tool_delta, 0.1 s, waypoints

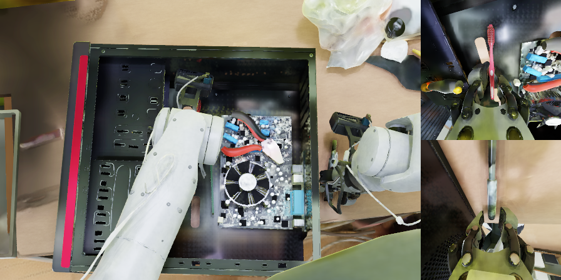R 238 1057 189, -20 98 -2, 97 19 -16, 32. L -36 1050 292, -2 96 26, 98 6 -18, 9. Camera 1079, 0 96 26, 100 0 0

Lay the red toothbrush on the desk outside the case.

R501501500500500500501 L500501500499500500491
